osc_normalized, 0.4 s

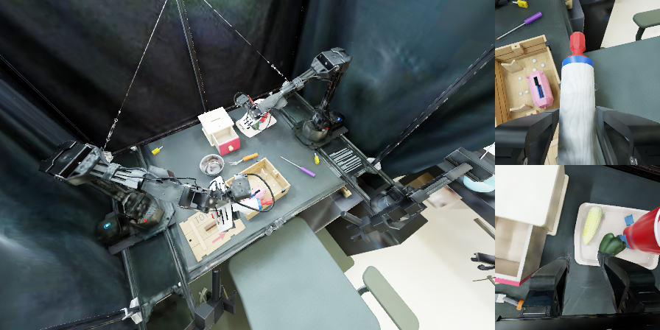R 183 -139 103, 53 5 -85, 23 -97 9, 39. L -252 140 260, -15 -56 -82, -97 26 1, 39. Camera -434 216 837, 45 -26 -85, -50 -87 0

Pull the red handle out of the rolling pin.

[-0.264, 0.070, 0.099, 0.052, -0.026, 0.145, -0.28, 0.000, 0.000, 0.000, 0.000, 0.000, 0.000, 1.00]
